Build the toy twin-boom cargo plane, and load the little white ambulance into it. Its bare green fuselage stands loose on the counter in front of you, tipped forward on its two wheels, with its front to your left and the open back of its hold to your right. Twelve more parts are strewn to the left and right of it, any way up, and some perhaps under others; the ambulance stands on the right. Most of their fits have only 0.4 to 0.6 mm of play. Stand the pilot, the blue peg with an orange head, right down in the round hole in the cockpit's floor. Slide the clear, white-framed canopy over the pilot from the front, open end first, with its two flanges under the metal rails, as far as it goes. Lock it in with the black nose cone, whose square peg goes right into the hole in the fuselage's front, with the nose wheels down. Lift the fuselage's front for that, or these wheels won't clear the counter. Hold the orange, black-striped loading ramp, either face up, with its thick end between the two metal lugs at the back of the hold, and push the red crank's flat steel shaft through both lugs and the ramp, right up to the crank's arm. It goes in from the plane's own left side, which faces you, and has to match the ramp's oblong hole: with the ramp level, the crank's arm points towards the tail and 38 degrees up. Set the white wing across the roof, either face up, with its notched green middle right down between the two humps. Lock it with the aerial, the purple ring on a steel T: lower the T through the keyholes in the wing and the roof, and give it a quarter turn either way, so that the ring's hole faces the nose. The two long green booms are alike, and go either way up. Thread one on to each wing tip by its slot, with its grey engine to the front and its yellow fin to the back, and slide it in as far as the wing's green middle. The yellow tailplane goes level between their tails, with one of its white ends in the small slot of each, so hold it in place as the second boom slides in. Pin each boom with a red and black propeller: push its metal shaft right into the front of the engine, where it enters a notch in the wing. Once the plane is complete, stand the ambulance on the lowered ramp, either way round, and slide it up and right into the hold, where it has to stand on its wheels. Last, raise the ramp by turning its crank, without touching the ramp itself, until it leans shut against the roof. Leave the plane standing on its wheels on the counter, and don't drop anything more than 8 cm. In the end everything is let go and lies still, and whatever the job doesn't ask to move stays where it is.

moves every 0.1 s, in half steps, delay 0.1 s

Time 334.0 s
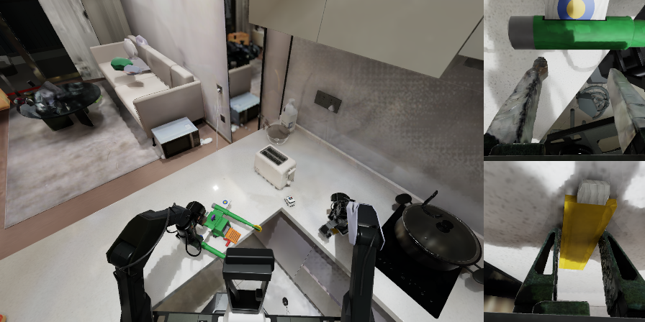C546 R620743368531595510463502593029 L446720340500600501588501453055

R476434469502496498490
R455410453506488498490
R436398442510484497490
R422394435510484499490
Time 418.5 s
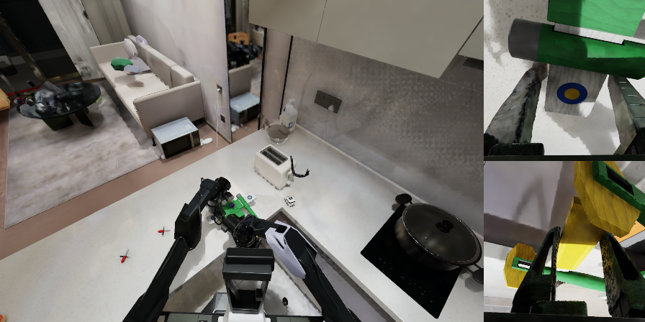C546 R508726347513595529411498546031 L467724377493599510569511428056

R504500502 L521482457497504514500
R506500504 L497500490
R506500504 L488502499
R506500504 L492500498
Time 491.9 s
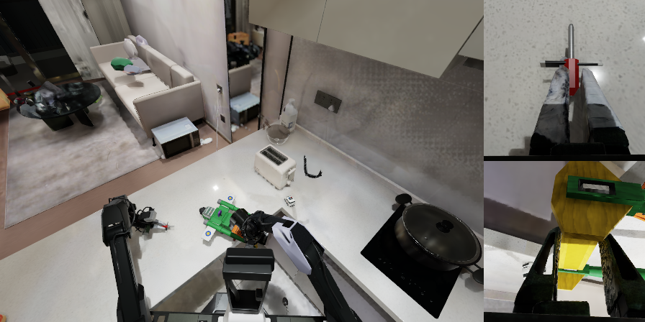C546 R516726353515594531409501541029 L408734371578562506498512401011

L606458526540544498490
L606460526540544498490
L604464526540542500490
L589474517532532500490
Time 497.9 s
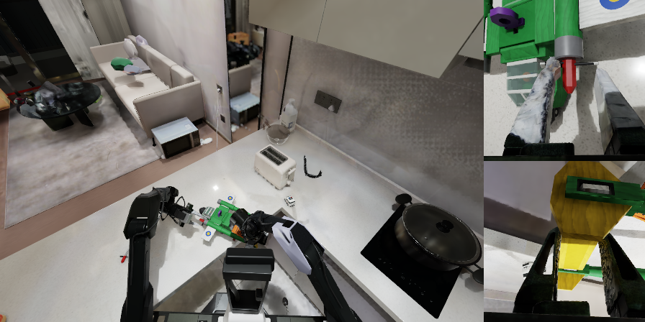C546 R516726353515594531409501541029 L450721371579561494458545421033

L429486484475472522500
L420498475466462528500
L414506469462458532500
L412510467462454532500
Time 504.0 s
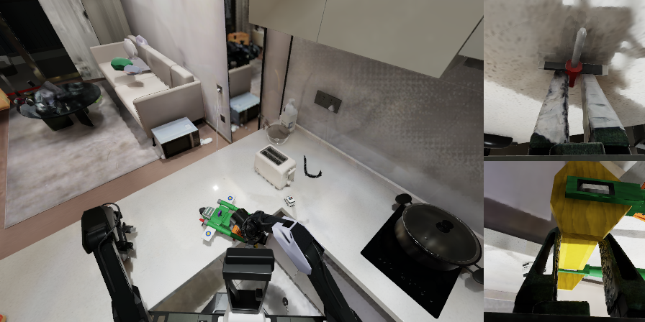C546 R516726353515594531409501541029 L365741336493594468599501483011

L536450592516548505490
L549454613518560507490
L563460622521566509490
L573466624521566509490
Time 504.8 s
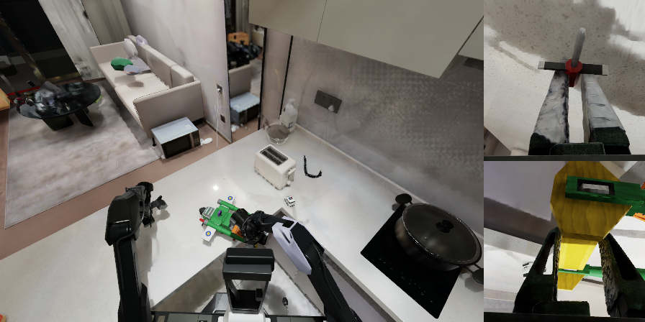C546 R516726353515594531409501541029 L386728374473596504558519421011

L616484591518558507490
L619488583518556507490
L627492573519554509490
L630494566519552509490
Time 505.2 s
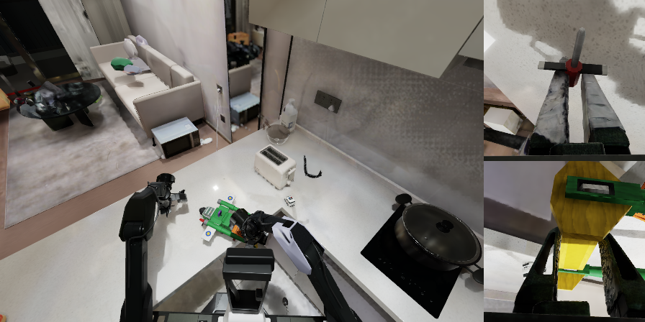C546 R516726353515594531409501541029 L406724392474593527523533408011

L636498556518552507490
L637502550518550507490
L640504538519548509490
L642508530519546509490
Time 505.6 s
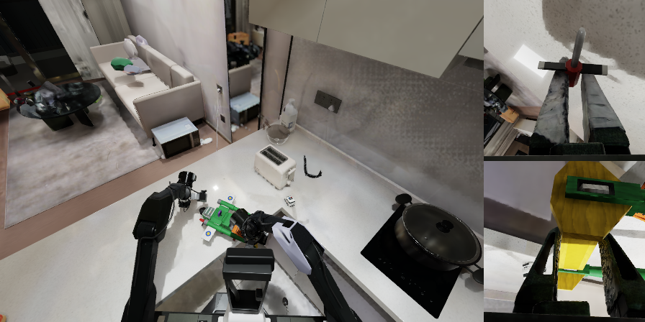C546 R516726353515594531409501541029 L431723403482586548489546412011

L627512514514538505490
L608516502510530505490
L568516494506516504490
L542514492502506500490
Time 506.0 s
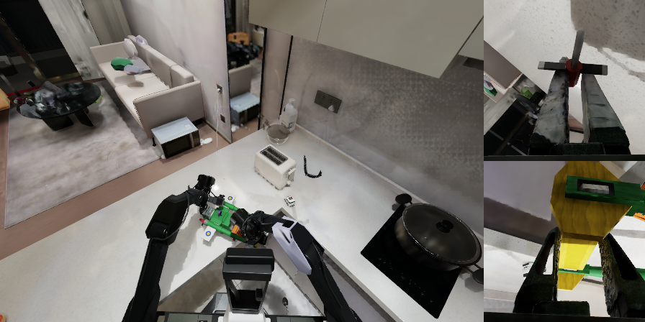C546 R516726353515594531409501541029 L453724407491580559467554422011

L518510493
L506504498
L502504498
L502504498
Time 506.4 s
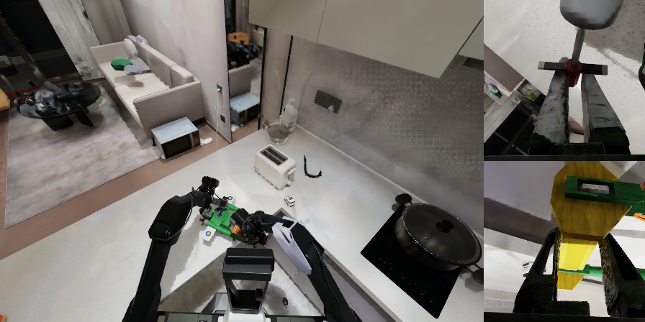C546 R516726353515594531409501541029 L456725406492580560466554423011

L502502498
L502502498
L502502498
L502502498
L502502498
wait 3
L506500498500502498490
L508498496500504496490
L510496495
L508492496
L506488500
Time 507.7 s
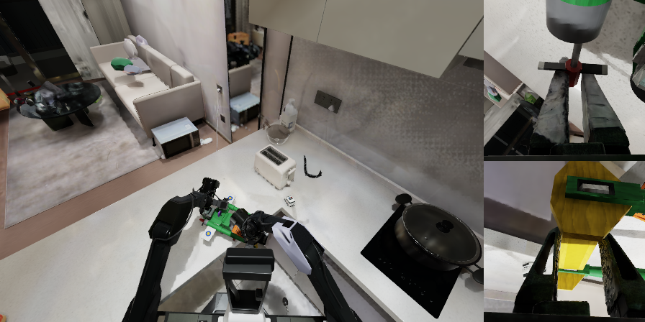C546 R516726353515594531409501541029 L457726405493581559465553423011

L504488502
L502490502
L502492502
L502490502
L500490502
L500492502
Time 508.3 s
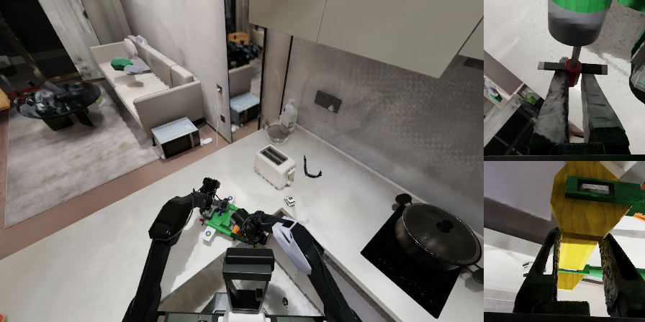C546 R516726353515594531409501541029 L457726405494580559465554423011

L500496502
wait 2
L500498500500502502490
L500494502502502506490
L500494502
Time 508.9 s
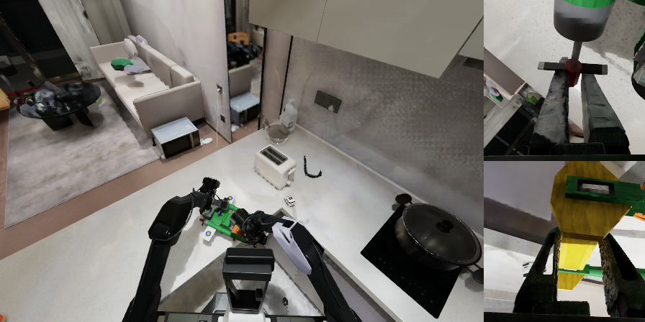C546 R516726353515594531409501541029 L457725405494580560465554424011

L500494500
L500496500
hold
hold
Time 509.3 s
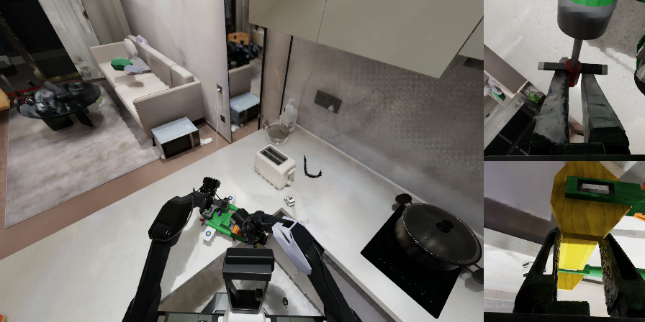C546 R516726353515594531409501541029 L458724405493580560464554424011

hold
L500500500500500500507
hold
L504500498
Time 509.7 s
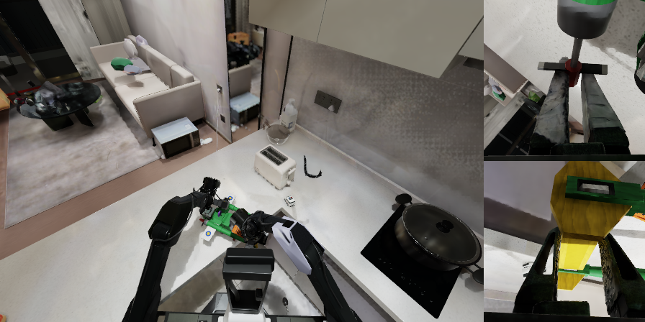C546 R516726353515594531409501541029 L458724405493579560464554424011

L506500496
L510502493
L514500493
L514502493
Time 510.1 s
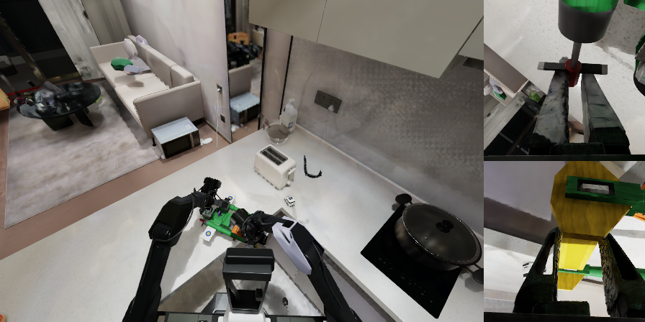C546 R516726353515594531409501541029 L458724405493579561464554424011

L514502493
L514504493
L514502495
L514502495
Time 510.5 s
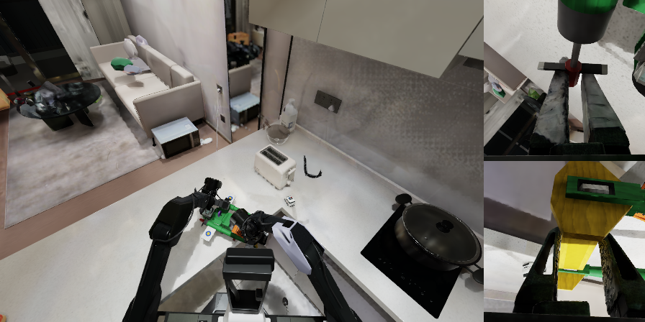C546 R516726353515594531409501541029 L458724404491579561464555424011

L514502495
L514502495
L514502495
L512502495
L512502495
L504500498
L484498507
L482498507
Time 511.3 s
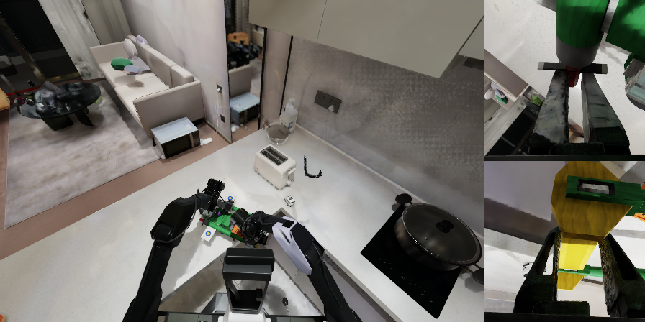C546 R516726353515594531409501541029 L463724402495580560462554425012

L486500505
L490500503
L494500502
L496498502
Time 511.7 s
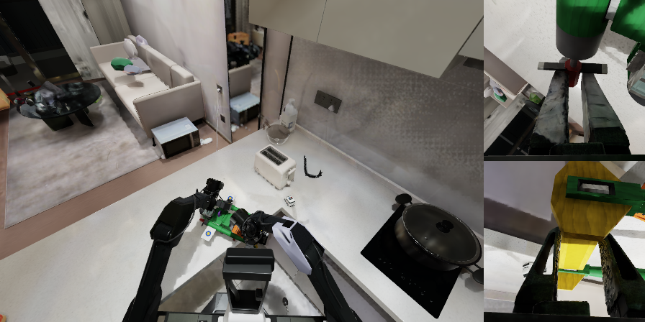C546 R516726353515594531409501541029 L461724403494580560463554424011

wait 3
L502500498
L506500498
L512500493
L515500491
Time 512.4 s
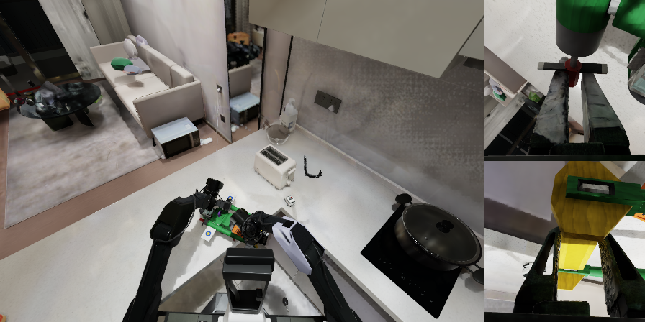C546 R516726353515594531409501541029 L460724403493579560464554424011

L521500489
L525500488
L523500489
L525500488
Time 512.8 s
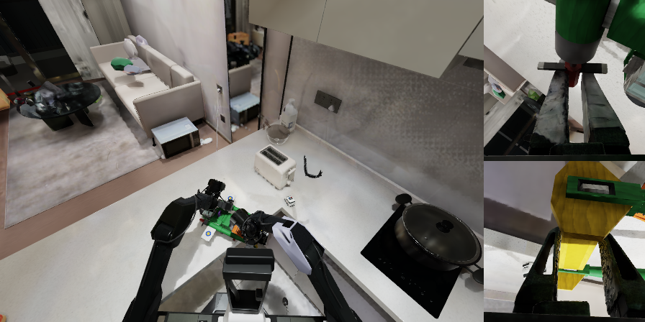C546 R516726353515594531409501541029 L462724402492579561464554424011

L529500488
L531500488
L529502488
L529502488498506498500
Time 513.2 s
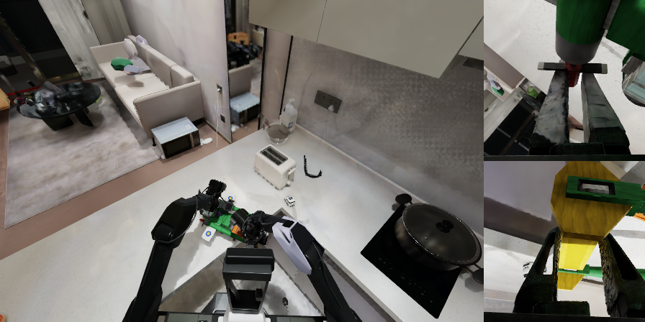C546 R516726353516594531409502541029 L462724402490579561465555424011

L529502490498506498500
L529502490498506496500
L529502490498506496500
L525502490500506496500
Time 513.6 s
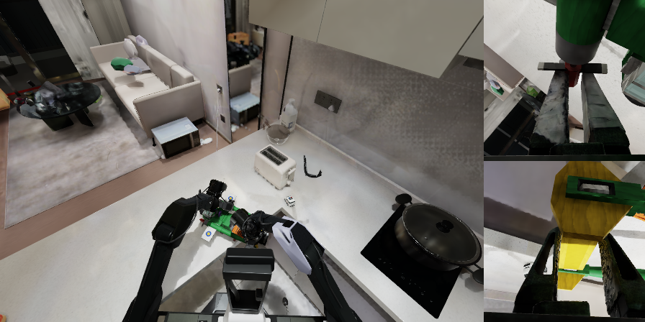C546 R516726353516594531409502541029 L462724402489579561465554424011

L524502493500506496500
L522500493
L506498500
hold
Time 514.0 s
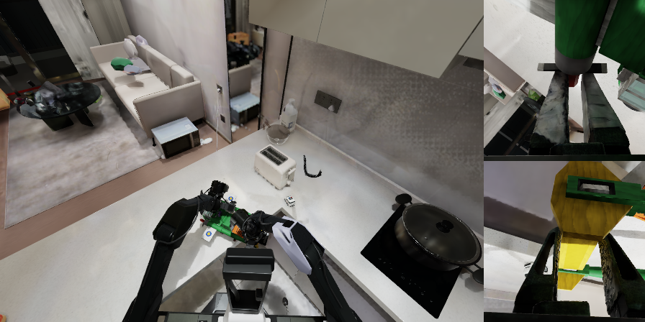C546 R517726353516594531409502541029 L465724401492579560464554424011

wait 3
L504500498496502504490
L506498498492504508490
L510498497494504506490
L512498497
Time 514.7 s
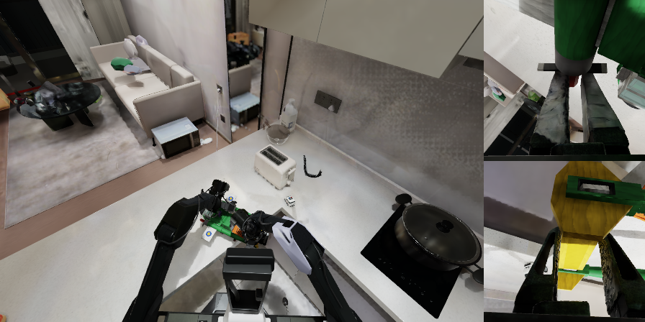C546 R517726353516594531409502541029 L466724400491581558461551423011

L508500500
L508500498
L508498498
L508498498
